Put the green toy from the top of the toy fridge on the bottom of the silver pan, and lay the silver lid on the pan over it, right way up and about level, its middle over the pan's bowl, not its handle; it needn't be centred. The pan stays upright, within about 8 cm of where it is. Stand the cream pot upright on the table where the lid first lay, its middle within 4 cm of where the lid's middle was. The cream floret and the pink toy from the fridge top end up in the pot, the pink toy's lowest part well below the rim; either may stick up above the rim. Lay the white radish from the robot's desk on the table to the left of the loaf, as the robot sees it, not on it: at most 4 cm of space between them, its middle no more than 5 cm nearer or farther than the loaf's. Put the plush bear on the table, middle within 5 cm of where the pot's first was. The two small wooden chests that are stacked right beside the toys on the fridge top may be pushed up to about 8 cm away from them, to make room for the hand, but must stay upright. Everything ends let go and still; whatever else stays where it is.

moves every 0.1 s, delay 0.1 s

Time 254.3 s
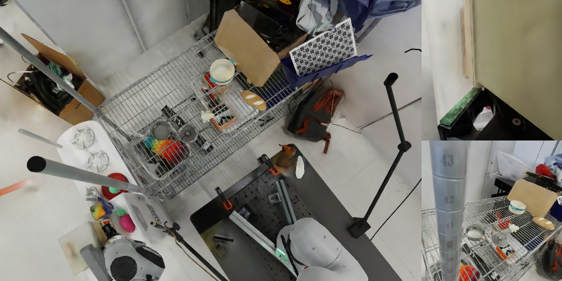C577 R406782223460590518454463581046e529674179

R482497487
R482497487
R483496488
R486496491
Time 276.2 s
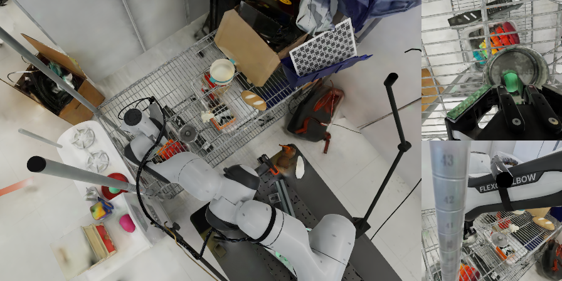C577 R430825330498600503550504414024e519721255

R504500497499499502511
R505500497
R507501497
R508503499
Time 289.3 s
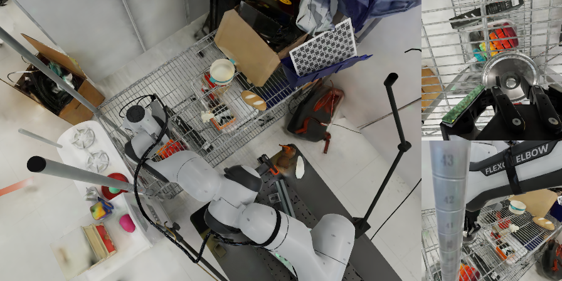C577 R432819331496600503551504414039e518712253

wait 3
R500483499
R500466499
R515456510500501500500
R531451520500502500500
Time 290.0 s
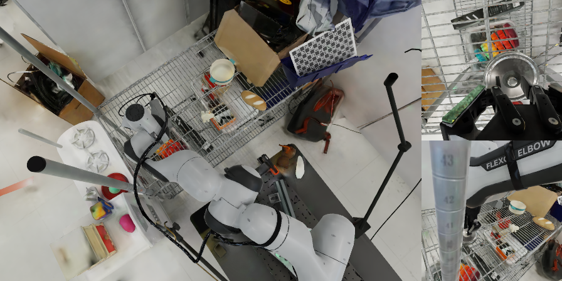C577 R432816332496600504551505414039e519710254

R552464532500503500500
R567479538499503500500
R573491541499503500500
R573497543500502501500
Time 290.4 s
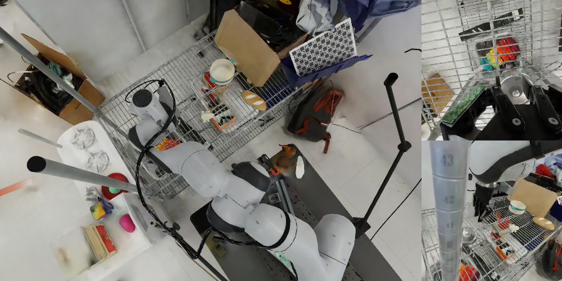C577 R445805344498600505547506412039e522700256

R570498542500502502500
R566497541500502503500
R564495541500502503500
R562494542501502504500
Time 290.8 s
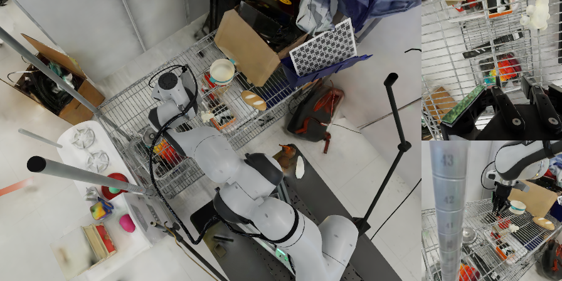C577 R468805360500600506543505410039e528696262

R561495543501502504500
R561496543501502504500
R561498544501502504500
R560500545502502504500
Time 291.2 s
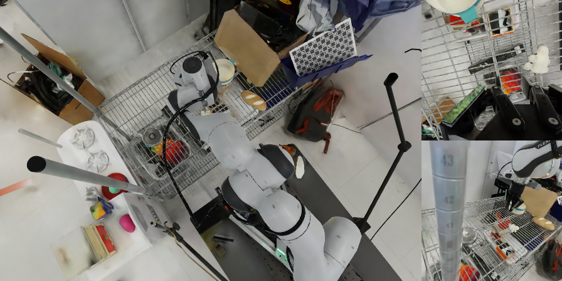C577 R489804374500600507539506408039e535695268

R558503547502502504500
R556506550502502504500
R549510548502502504505
R542513544502501504505
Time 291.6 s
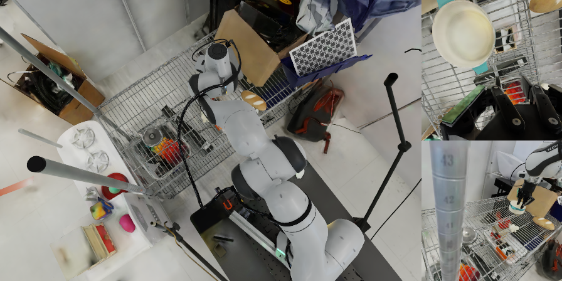C577 R510803388500600508534508406039e543696275

R530514534501500503506
R519513527501499503500
R505509517501499503500
R496507510501498504500
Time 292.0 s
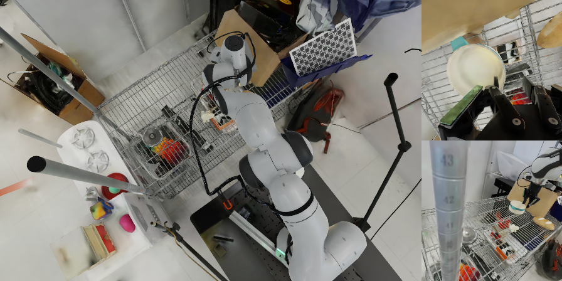C577 R523806398500600510531509406044e549701281

R492504505500498504500
R492503503500498503500
R493503503500498503500
R494503502500498503500
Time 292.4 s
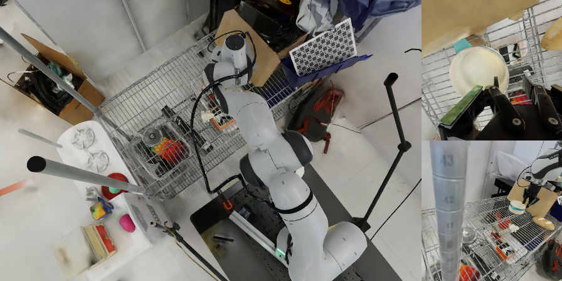C577 R523806399500599510532510406044e549704282

R496503502500498503500
R498502501
R499501501
hold
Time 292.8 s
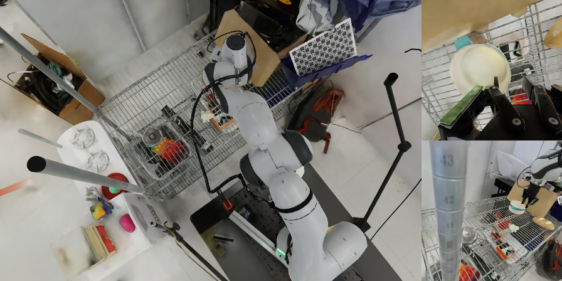C577 R522807400497599510533510406044e550704282

hold
hold
hold
hold
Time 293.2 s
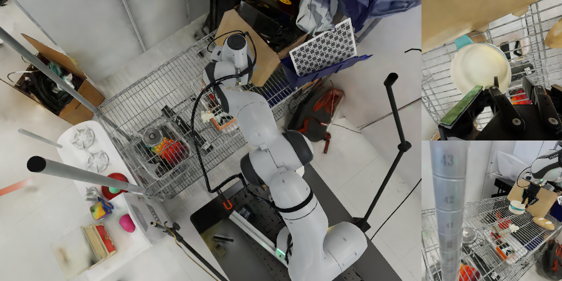C577 R522807400496599510533510406044e550705283

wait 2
R500510500
R499518500
R499524500
R499525501
R499522502
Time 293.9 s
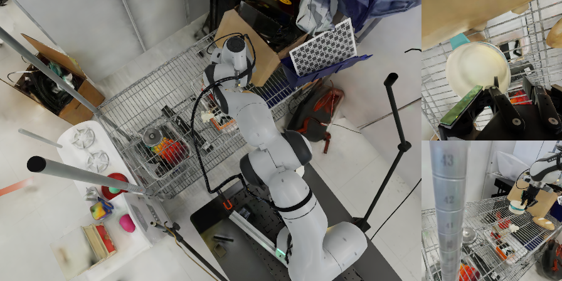C577 R522811399497599509533510406044e550706283

R499517504
R498513504
R498508504
R498507504
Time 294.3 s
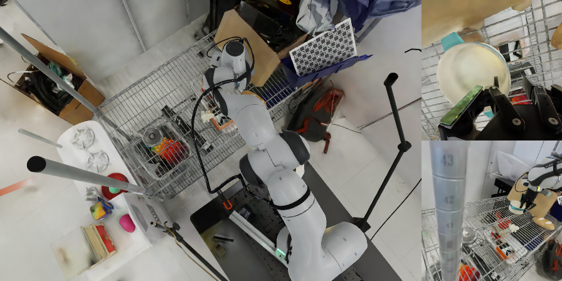C577 R522817399497600509534510406044e550710283

R499508504
R499509504
R499509504
R499507504
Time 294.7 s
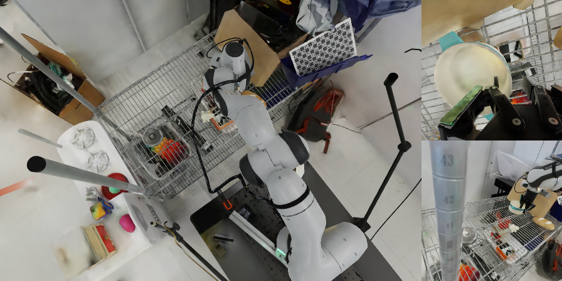C577 R521819399497600509534510406044e550712284

R499505504
R499502503500501500460
R499501503500501500460
R499501502500501500460
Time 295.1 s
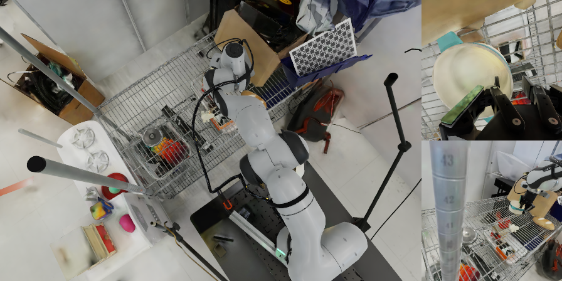C577 R521820399497599510534510407037e550713284

R499501501500501500469
R500501500500501500479
R500501500500501500489
R500500500500501500494
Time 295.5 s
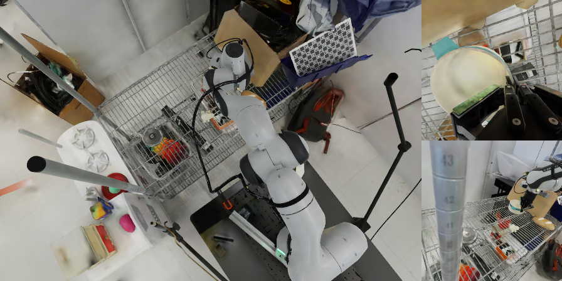C577 R521820400496599510534511407006e551714284

R500500500500501500494
R500500500500501500494
hold
hold
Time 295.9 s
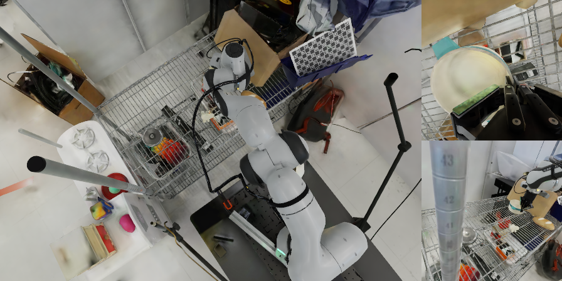C577 R521820400496599510533511406006e551714284

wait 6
R500479499500496500494
R500457499499492499495
R494441487499487499495
R490432473498483498495
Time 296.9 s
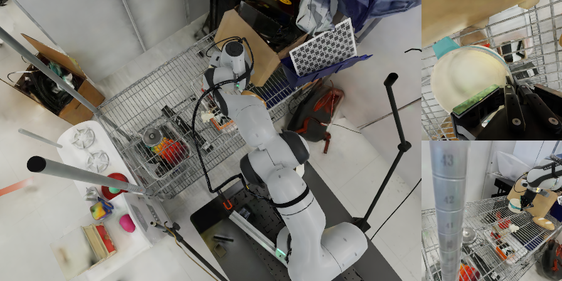C577 R520816401496599511535512407006e550711284

R486446457497483498495
R484465444496485497495
R485482437496486497495
R493492447497489497495
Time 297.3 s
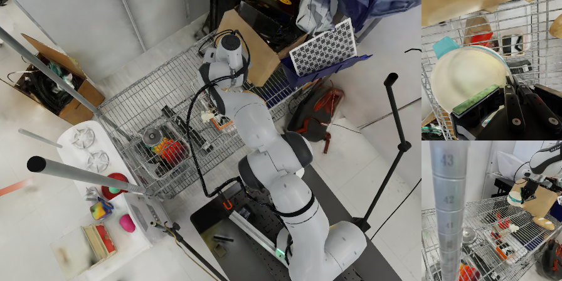C577 R513802395494599509548511413006e547699279

R494495449498490497495
R494494449499490498495
R491492447500489498495
R493491454500490499495
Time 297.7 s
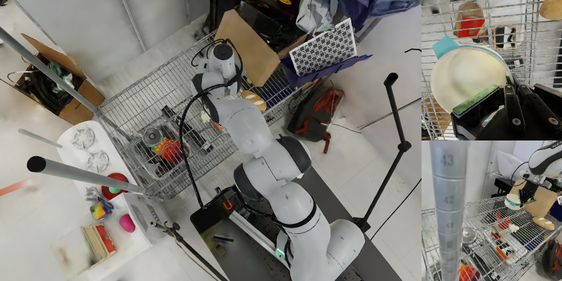C577 R508802383495600507555509417006e543690273

R491490452499490499495
R491491450499490499495
R489491446500489499495
R493492454500490499494
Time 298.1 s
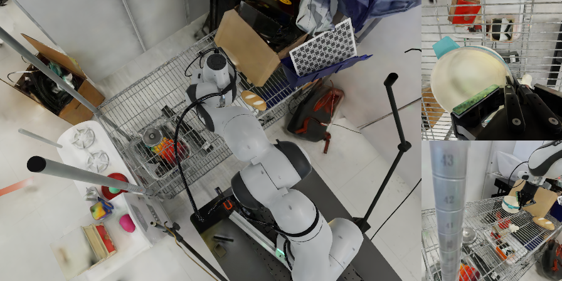C577 R502802373495600506561508421006e541684268

R492491452500490499494
R492491451500489499494
R490491448500488499494
R494492455500490499494
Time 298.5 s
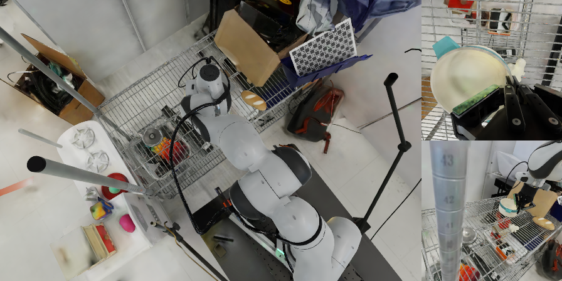C577 R496802362495600505567507426006e539679262

R493492453500490499494
R493492452500490499494
R491492448500489499494
R494492456500490499494
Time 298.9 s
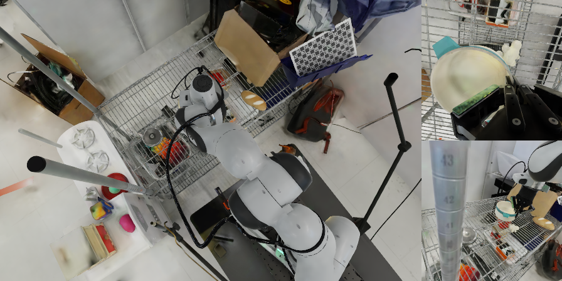C577 R490801351495600504572507431006e537675257

R494498456500490499494
R494504455500489499494
R493509453500488499494
R497519462500490499494
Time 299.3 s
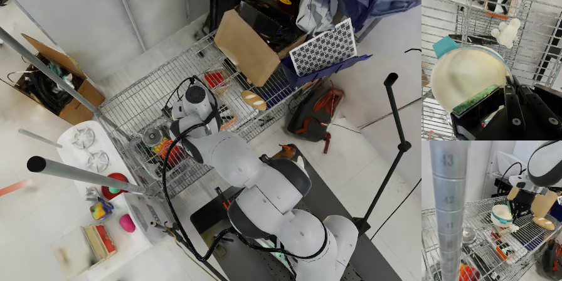C577 R484803340495600503577506436006e536672253

R503524473500493499494
R508525484501495499494
R510525492501496499494
R508523494501497500494
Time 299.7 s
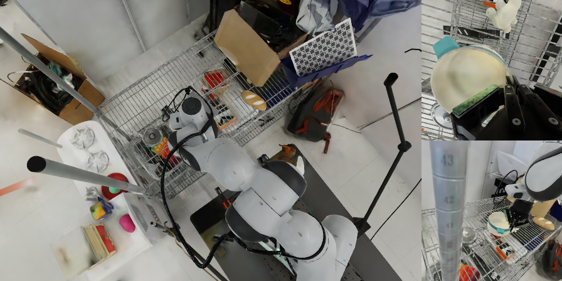C577 R482810333496600502580505440006e534673252

R506519495501497500494
R504512495501497501494
R503509496500497501494
R502507496500497501494
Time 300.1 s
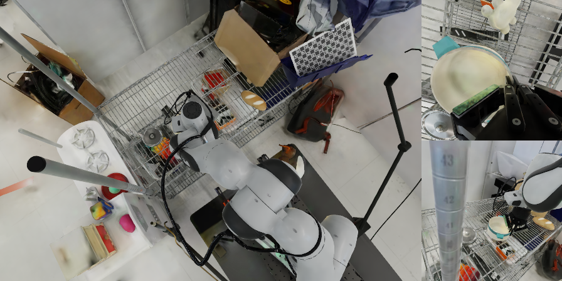C577 R483816333497600503580504440006e533676253

R503508497
R502509498
R502510498
R502509498
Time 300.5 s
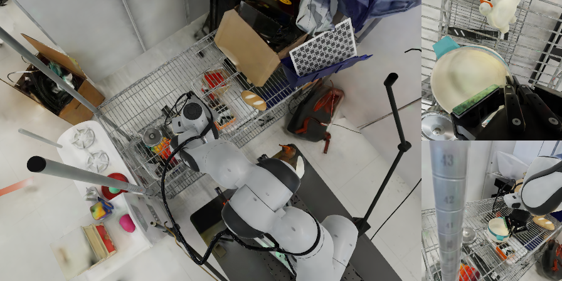C577 R483818332497600503580504440006e532677254

R501506498
R501503498
R501501499500497501528
R501500498500498502528
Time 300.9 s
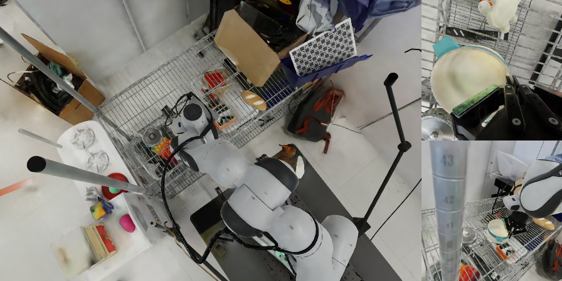C577 R483820332497600503580504440007e532679254

R502500498500498501527
R503500497500498501517
R503500497500498500508
R503500496
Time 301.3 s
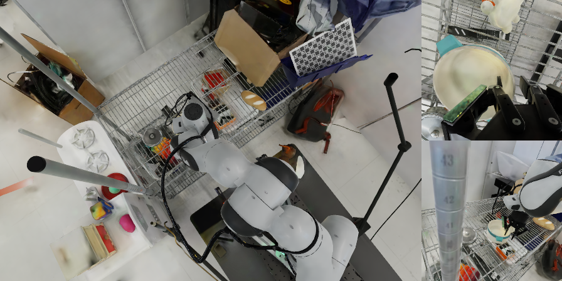C577 R483820333496600503581505441035e532679255

R503500497
R502499497
R501498498
R501498498
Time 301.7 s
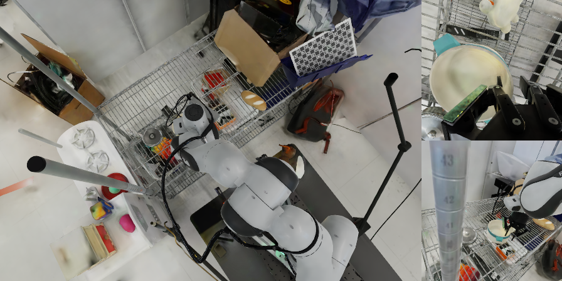C577 R484820332496600503581505442035e532679255

R500497499
R500497499
R500497499
R500498499
R500499499
R500499499
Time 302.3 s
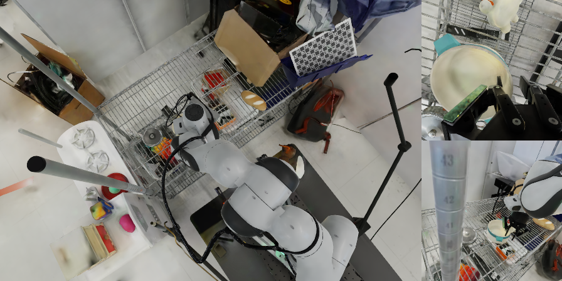C577 R484820332496600503581505442035e532678255

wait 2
R500486499500502499500
R500472499500504499500
R501446496499508497500
R503425493498512495500
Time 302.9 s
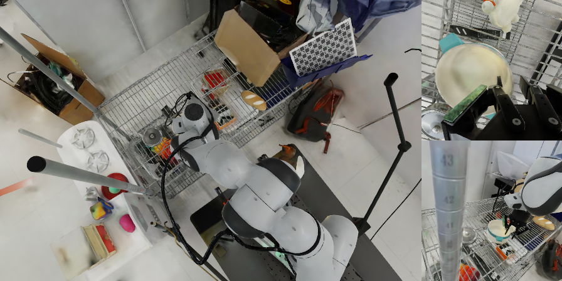C577 R483816332495600503581506441035e533676253

R504417475497514494500
R505418457498515494500
R506426441498515493500
R507433432498515493500
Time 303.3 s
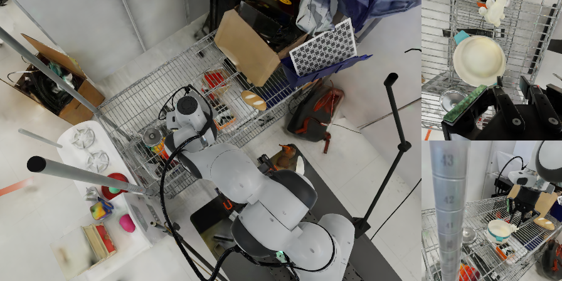C577 R481793326498600501573502432035e538663243

R508436430498516493500
R509436431498516493500
R510435434498516493500
R510434436499516493500
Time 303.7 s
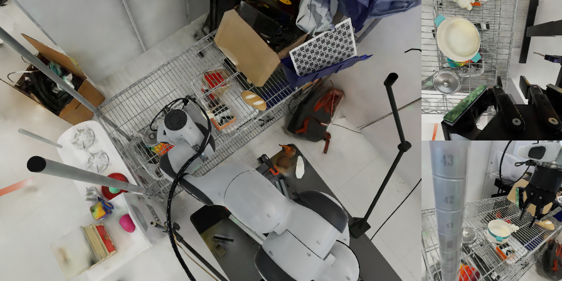C577 R479774305504600498564496423035e549651231

R509434437500516494500
R508434439500516494500
R506435439500516494500
R505435440500516493500
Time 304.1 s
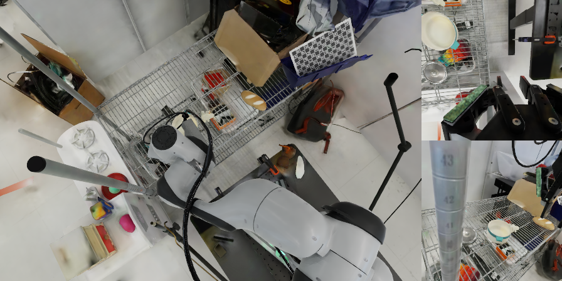C577 R478755284508600494552491415035e564643224

R500437440502515494500
R495438441503513494500
R488440442505510494514
R483442443506507495514
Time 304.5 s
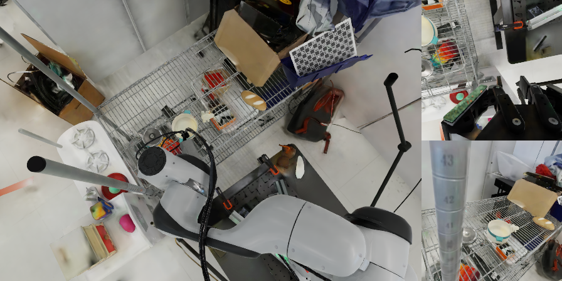C577 R477736262510599490542486410036e576640221

R476446444508505495522
R471449445508504495512
R461459446509504496518
R452468447509503497509
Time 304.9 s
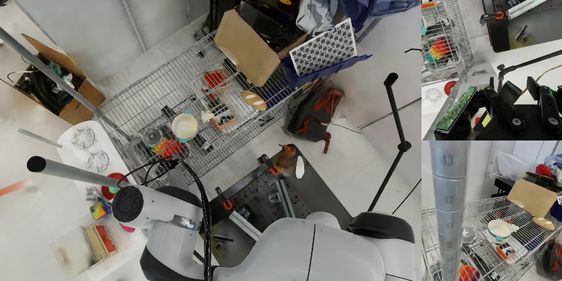C577 R471720240512599492541488410058e578639218

R439486450508503498507
R430500452507503499500
R423516456505502500500
R419527459505502501500
